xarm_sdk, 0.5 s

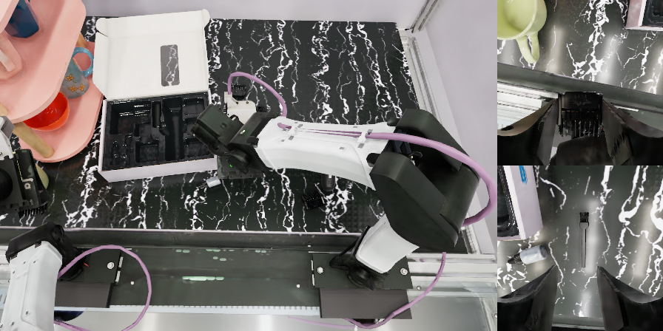R 213 -43 68, 47 8 -88, 10 -99 -3, 41. L 103 346 154, 50 9 -86, 22 -98 2, 46. Camera -103 -67 724, 45 0 -90, 2 -100 1
right.set_servo_cartesian([213.2, -43.2, 68.3, -177.8, -28.4, 4.7])
right.set_gripper_position(403)
left.set_servo_cartesian([103.5, 345.5, 154.5, 178.7, -30.7, 13.1])
left.set_gripper_position(450)

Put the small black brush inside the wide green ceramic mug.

right.set_servo_cartesian([208.0, -55.7, 56.0, -180.7, -27.1, 5.4])
right.set_gripper_position(397)
left.set_servo_cartesian([117.3, 351.2, 166.1, 180.1, -34.5, 10.6])
left.set_gripper_position(0)
